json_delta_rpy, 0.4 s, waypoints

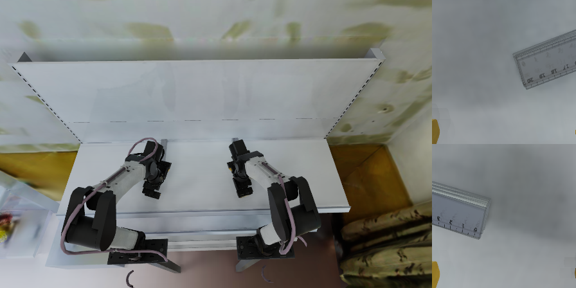R 256 -151 43, 15 6 -99, -95 -27 -16, 93. L 259 166 48, 17 -8 -98, 94 -30 19, 94. Camera -124 -39 934, 54 -3 -84, -3 -100 1

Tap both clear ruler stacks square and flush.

{"right": {"position": {"x": 18.4, "y": -7.5, "z": 45.6}, "rotation": {"roll": -17.5, "pitch": -10.1, "yaw": 24.5}, "grip": 1.00}, "left": {"position": {"x": 15.7, "y": 7.9, "z": 41.0}, "rotation": {"roll": 17.3, "pitch": -9.8, "yaw": -23.2}}}
